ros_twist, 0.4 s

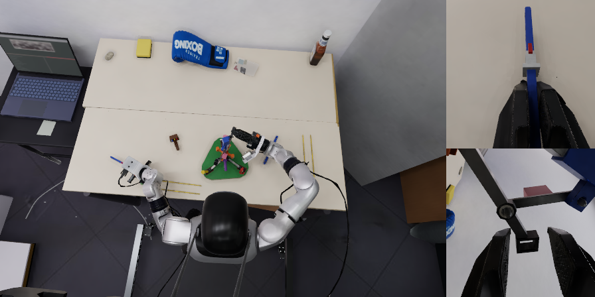R 363 -18 209, 33 93 14, -53 7 85, 32. L 245 405 38, 34 76 -55, 91 -41 -1, 7. Camera -13 14 1079, 33 1 -94, 6 -100 1

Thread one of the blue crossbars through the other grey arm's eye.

right_twist: {linear: {x: 0.000, y: 0.000, z: 0.000}, angular: {x: 0.00, y: 0.00, z: 0.00}}
right_gripper: {position: 0.032}
left_twist: {linear: {x: 0.000, y: 0.000, z: 0.001}, angular: {x: 0.00, y: 0.00, z: 0.00}}
left_gripper: {position: 0.000}
